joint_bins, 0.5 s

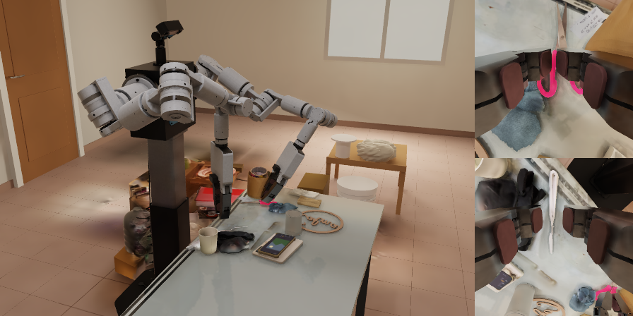R joints -150 -73 -34 105 -65 62 -147, 342 -204 80, -1 0 -100, -61 79 1, 41. L joints -151 -101 132 -25 126 -101 -54, 428 97 21, -45 -22 -87, -42 91 -2, 21. Camera 939 -1681 895, -32 88 -34, 94 34 0

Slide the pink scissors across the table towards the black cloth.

128 128 128 128 128 128 128 103 130 128 131 124 125 128 124 52
